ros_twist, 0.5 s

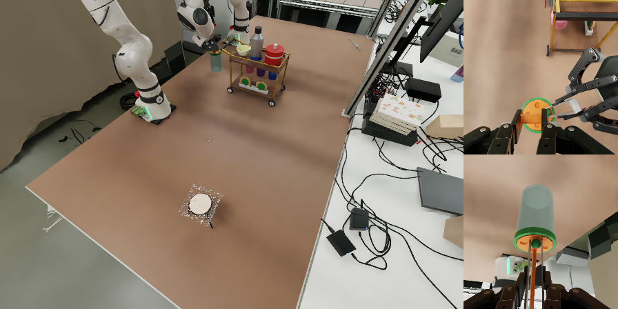R 63 -5 219, -33 69 -64, -89 -45 -3, 28. L 41 50 294, 42 3 -91, 5 -100 0, 27. Camera 825 -1088 780, -30 52 -80, 87 49 -1

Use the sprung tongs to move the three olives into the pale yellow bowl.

right_twist: {linear: {x: 0.057, y: -0.031, z: 0.138}, angular: {x: 0.00, y: 0.01, z: 0.00}}
right_gripper: {position: 0.027}
left_twist: {linear: {x: 0.000, y: 0.000, z: 0.000}, angular: {x: 0.00, y: 0.00, z: 0.00}}
left_gripper: {position: 0.000}
